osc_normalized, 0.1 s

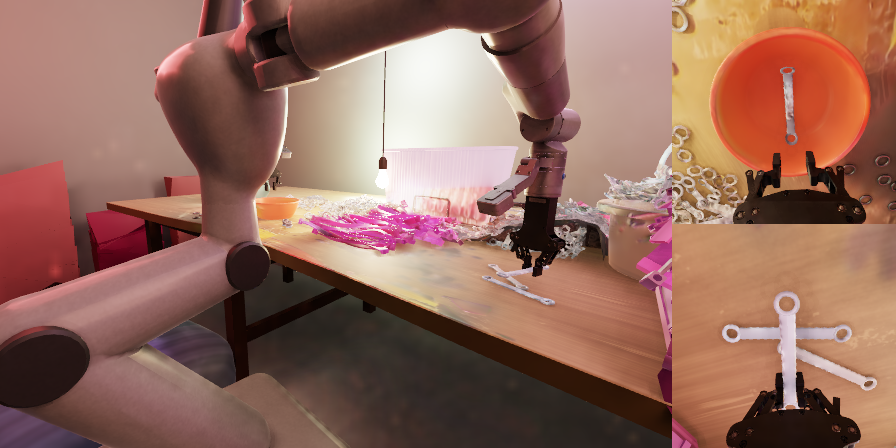R 367 -486 37, 0 0 -100, 24 97 0, 13. L 407 498 118, 0 0 -100, -100 7 0, 28. Camera -311 -681 244, 66 72 -20, 74 -67 0

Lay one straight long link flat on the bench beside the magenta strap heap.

[-0.037, 0.101, 0.017, -0.012, -0.003, -0.247, 0.79, 0.000, 0.000, 0.000, 0.000, 0.000, 0.000, 0.20]
